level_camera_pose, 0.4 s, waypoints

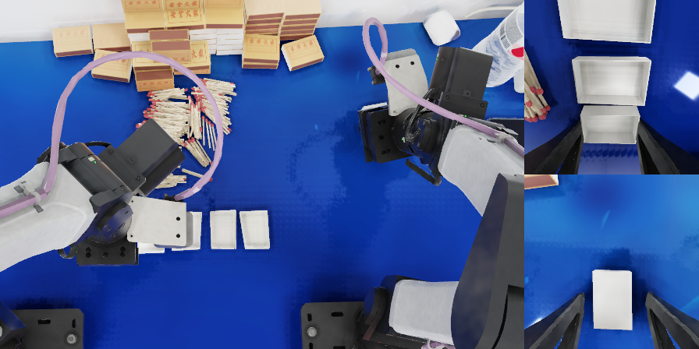R 252 835 286, -12 91 40, 96 1 26, 56. L -103 835 130, -1 100 0, 3 0 -100, 48. Camera 852, 10 97 24, 99 -10 0
R563709321488591540596501526056 L474709283499600500503500400048

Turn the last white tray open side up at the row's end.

R563709322489590541597500526041 L475709283500600501502501400062
